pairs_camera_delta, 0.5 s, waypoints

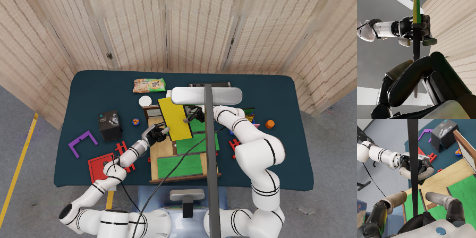R 30 -3 1023, -78 48 40, 11 -52 85, 29, tips 14 94 121, 4 122 151, -8 77 94, -25 82 77, -43 75 77. L -41 38 1057, 73 -54 -42, 11 -51 85, 7, tips 15 98 109, 43 107 137, 34 76 79, 51 74 70, 61 80 51. Camera 1238, 1 -40 -92

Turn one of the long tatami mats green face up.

R: position x=-1 y=+1 z=+0 rotation rx=-0.1 ry=+0.3 rz=-0.3 grip=-29 thumb thumb_x=+1 thumb_y=+4 thumb_z=-10 index index_x=+0 index_y=-12 index_z=-4 little little_x=+0 little_y=+0 little_z=+0 | L: position x=+0 y=+1 z=+0 rotation rx=-0.1 ry=+0.0 rz=+0.2 grip=-7 thumb thumb_x=+0 thumb_y=+0 thumb_z=+0 index index_x=+0 index_y=+0 index_z=+0 middle middle_x=+0 middle_y=+0 middle_z=+0
